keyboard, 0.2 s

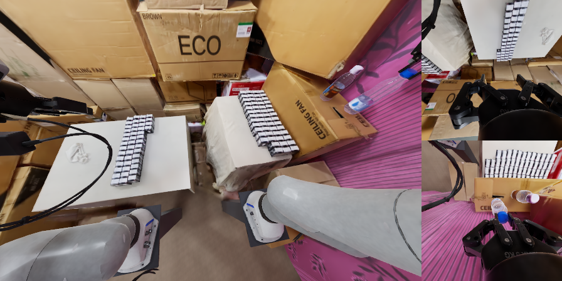R 674 199 373, 5 100 2, -23 -1 97, 31. L -378 303 230, -1 87 50, -100 2 -6, 87. Camera 904, 7 89 45, 100 -7 0

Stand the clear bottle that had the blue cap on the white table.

R> a25 r12 w1 x31 L> d25 f12 w9 i1 e5 l1
